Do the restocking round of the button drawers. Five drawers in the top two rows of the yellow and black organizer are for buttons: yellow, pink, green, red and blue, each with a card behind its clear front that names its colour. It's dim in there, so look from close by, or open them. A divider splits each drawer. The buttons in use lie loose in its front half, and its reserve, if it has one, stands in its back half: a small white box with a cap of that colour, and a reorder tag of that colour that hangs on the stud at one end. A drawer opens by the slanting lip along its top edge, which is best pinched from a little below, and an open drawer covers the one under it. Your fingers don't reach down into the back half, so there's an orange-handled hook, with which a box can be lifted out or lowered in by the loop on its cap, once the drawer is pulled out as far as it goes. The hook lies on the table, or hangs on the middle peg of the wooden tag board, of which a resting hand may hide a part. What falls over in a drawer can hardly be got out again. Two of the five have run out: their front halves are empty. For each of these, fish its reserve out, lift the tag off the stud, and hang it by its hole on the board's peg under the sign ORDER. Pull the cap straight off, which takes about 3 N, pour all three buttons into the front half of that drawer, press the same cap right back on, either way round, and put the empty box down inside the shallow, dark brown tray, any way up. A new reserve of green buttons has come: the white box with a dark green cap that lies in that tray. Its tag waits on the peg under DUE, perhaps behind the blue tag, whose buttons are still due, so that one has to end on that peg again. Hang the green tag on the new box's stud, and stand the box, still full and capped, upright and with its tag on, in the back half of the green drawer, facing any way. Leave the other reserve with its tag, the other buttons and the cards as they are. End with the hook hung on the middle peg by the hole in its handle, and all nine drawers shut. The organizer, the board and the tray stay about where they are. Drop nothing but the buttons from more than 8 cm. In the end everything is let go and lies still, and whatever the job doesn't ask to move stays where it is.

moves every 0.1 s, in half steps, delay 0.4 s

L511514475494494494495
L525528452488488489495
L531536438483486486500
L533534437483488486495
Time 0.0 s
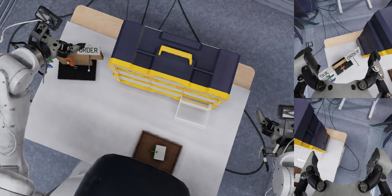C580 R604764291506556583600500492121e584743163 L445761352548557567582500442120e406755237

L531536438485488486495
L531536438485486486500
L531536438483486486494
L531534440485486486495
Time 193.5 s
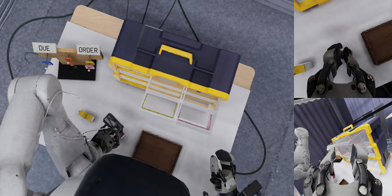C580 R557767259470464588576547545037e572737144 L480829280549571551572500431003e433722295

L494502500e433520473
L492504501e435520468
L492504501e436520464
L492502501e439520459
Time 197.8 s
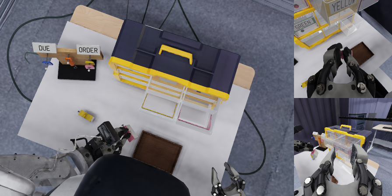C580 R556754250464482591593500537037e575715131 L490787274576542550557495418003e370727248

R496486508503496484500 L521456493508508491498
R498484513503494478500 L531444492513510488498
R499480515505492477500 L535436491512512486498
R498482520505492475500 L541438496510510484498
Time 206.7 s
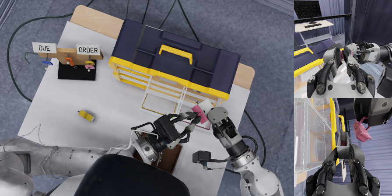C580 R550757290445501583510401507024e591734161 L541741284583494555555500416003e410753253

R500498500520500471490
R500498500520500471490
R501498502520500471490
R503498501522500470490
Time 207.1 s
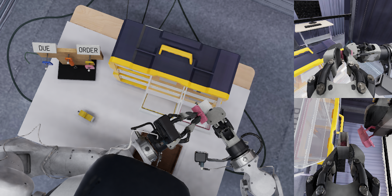C580 R550757290444501583488401493024e592734161 L541741284583494555555500416003e410753253

R503496501522502470490e509490503
R503496503525502465490e512488505
R497498499527498458490
R503492501514494464490
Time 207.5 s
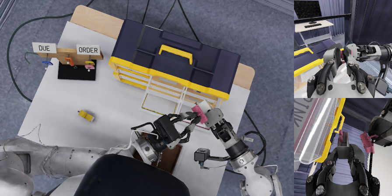C580 R550757290444501583464410477023e592734162 L541741284583494555555500416003e410753253

R517504493507498468490e610322608
R525504492507504477490e578342607
R524502490512506484490e559340632
R532500488516508484490e543322682
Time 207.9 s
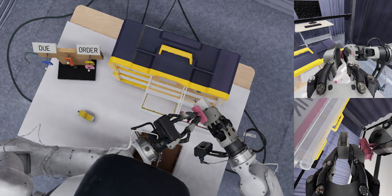C580 R548756292444500583447424463023e598728167 L541741284583494555555500416003e410753253

R536500488526508469490e504278776
R544502486523508467490e496294751
R562506478519506460490e491302715 L503504497
R588502474515504455490e486312668 L504512499
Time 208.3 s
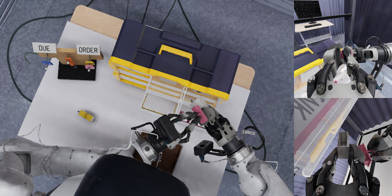C580 R545757292442502581442429460023e609713181 L541741284583494555555500416003e410753253

R602496476513504456490e485334618 L504516499
R607490487511510463490e486370569 L503512501
R578488496507508475490e490422528 L503510501
R525496498501500491490
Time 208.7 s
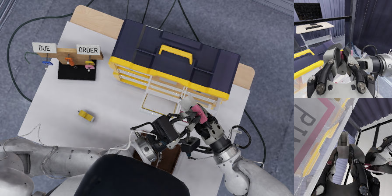C580 R537758293443495582444429457023e611704200 L541739284583492555555500417003e409753253

hold
Re503500495
Re503500491
Re503500491
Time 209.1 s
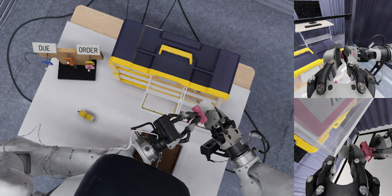C580 R550757290445500584431443455023e609686213 L541741284583494555555500417003e410753253

Re503502491
Re503502491
R500498500477500533490
R500498500455500565490
R496498499452500574490
R492500496450500575490
R492502494450498575490e524528431
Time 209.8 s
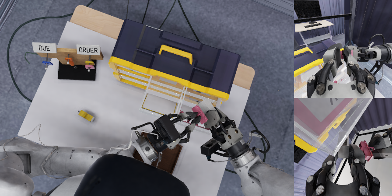C580 R551757290445500583435438457023e608686214 L541741284583494555555500417003e410753253

R492496496451500576490e531544406
R497488499445504591490e523540415
R495482497440502603490e519540421 Le500504487
R494478495438502610490e515542422 L503504501e504504486
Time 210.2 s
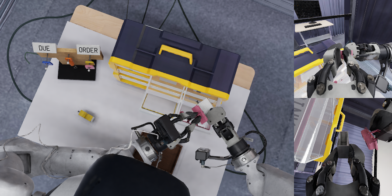C580 R551757291445501584473405483023e608684216 L542741284583494555555500416003e410753253

R494472495440504614490e511540427 L504512505
R495466497456504592490e506530446 L504510505
R497468499479502553490e503516470 L506508505
R496484499498500513490 L506508506
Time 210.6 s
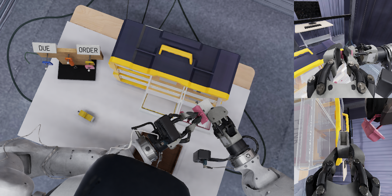C580 R551761291445506583516403518023e612690203 L542741284584494555555500416003e410754252

R492496496 L506508505
R493496498 L501504504
R493496498
R493496498
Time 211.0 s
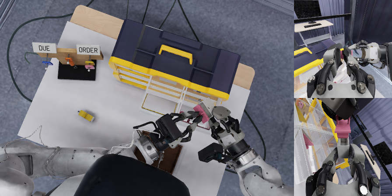C580 R551757291445501583556426538023e613695195 L543743285583494555555500416003e411754251

R493496498
R493496498
R493496498
R497496499
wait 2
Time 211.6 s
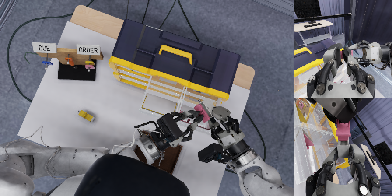C580 R551757290445501583556426538024e613695195 L543743285583494555555500416003e411754251

hold
L501502502
L503504503
L506510506
L511512507
L513512507
L513514507
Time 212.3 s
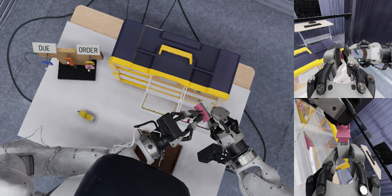C580 R551757290445501583556427538024e613695195 L543743285583494555555500416003e411754251

L513514507
L513514507
L508512504
R493498498 L505510503
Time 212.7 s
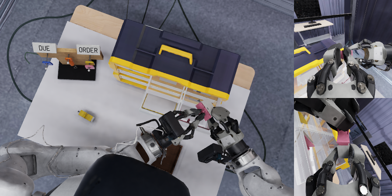C580 R551757290445501583556427538024e613695195 L545746287583494555555500416003e413754251

R491498499 L503510501
R491498497 L495502497
R491498497 L487494492
R493498498 L489494493
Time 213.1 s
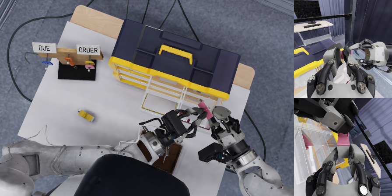C580 R552757291446501584557427538024e613695194 L547746288583493555555500417003e414755251

L496498495
L499500498
hold
hold
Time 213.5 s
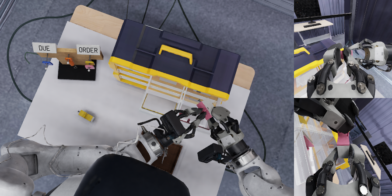C580 R551756290445500583557427538024e613695195 L546746287583494555555500416003e413755251

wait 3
L504504501
L508508504
L510510505
L511512507
L508510506
R494498495 L505508503
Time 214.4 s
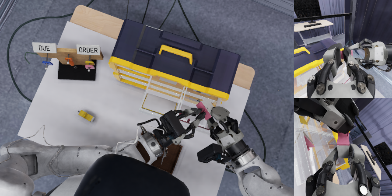C580 R550757290445501583557427538023e613695195 L546746287583494555555500417003e413755251

R492498496 L503508503
R492496496 L496502499
R492496496 L490494495
R492498496 L492496496
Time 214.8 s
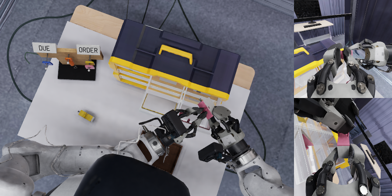C580 R552757291446501584557427538023e613695195 L547746288583493555555500417003e415755251

hold
hold
hold
L503504501503496501498
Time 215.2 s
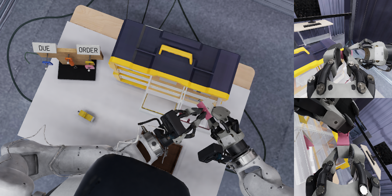C580 R551757290445501583556427538023e613695195 L546746287583494555555500416003e414755251

L508508504503494503498
L512512505503496503498
L512514505503496503498
R495498497 L509512503
R492496496 L506512500
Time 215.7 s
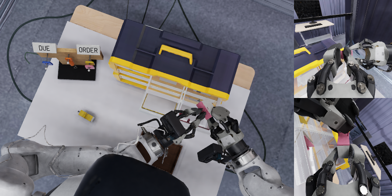C580 R551757290445501583556427538023e613695195 L546746287583494556556501417003e414755251

R490496495 L504510501
R488496495 L497502497
R488496495 L491496492
R491496497 L492496494
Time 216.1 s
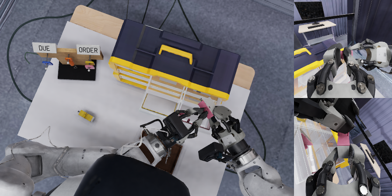C580 R552757291446501584557427537023e613695195 L547746288581493558559503419003e416755251

R495498497 L497500497
hold
hold
L504506501
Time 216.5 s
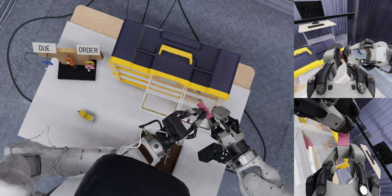C580 R551757291445501584557427538023e613695195 L546746287581494558559503419003e416755251

L509508501
L509510503
R496498499 L509512503
R495498497 L512514505
R493496498 L512516505
